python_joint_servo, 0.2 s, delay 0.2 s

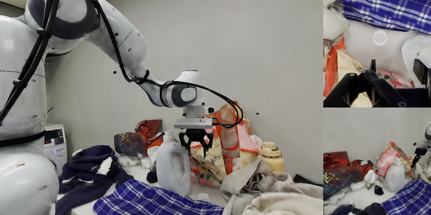R joints -7 1 -6 -125 5 134 -32, 556 -115 216, 14 5 -99, -25 97 1, 60. Camera -80 -424 445, 80 60 -3, 60 -80 -6
arm.servo_j([-0.128, 0.023, -0.099, -2.186, 0.096, 2.338, -0.562])
arm.gripper.move(0.060)

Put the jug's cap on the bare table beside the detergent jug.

arm.servo_j([-0.120, -0.016, -0.106, -2.220, 0.042, 2.305, -0.500])
